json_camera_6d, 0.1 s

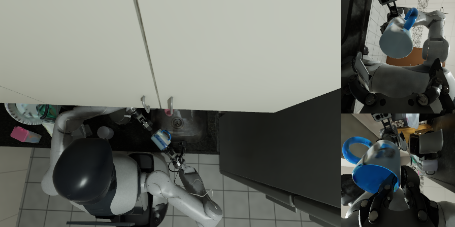R -53 193 1093, -64 -77 -5, -29 18 94, 7. L -121 97 1042, 64 76 13, 17 3 -99, 119. Camera 1424, 0 -22 -98
{"right": {"position": [-0.053, 0.193, 1.093], "rotation": [0.713, -0.615, 0.338, -0.289, 0.181, 0.940], "gripper": 0.007}, "left": {"position": [-0.121, 0.097, 1.042], "rotation": [0.753, -0.649, 0.110, 0.169, 0.029, -0.985], "gripper": 0.119}}

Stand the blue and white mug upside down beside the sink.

{"right": {"position": [-0.055, 0.192, 1.089], "rotation": [0.719, -0.625, 0.304, -0.297, 0.119, 0.947], "gripper": 0.000}, "left": {"position": [-0.117, 0.099, 1.043], "rotation": [0.762, -0.639, 0.099, 0.132, 0.005, -0.991], "gripper": 0.119}}
